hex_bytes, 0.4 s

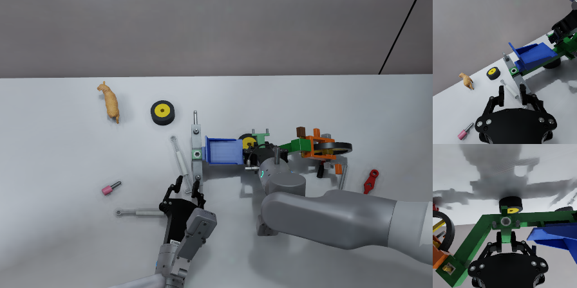R 96 960 461, -7 71 71, -100 -5 -6, 16. L -59 958 374, 13 13 98, 91 39 -17, 28. Camera 1052, 0 90 44, 100 0 0

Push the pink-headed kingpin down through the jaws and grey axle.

800800800800800800FFF7D77157DD6BA96FB229C9
